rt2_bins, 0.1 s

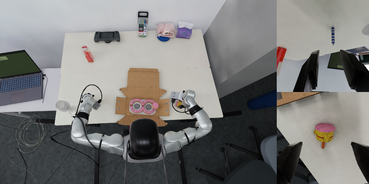R 253 -273 80, 1 2 -100, 93 -36 0, 74. L 310 366 99, 41 44 -80, -76 65 -3, 33. Camera 34 27 1016, 31 -1 -95, -4 -100 0

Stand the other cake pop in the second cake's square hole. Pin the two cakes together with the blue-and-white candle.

0 127 128 127 128 129 128 21 129 131 127 131 127 127 152
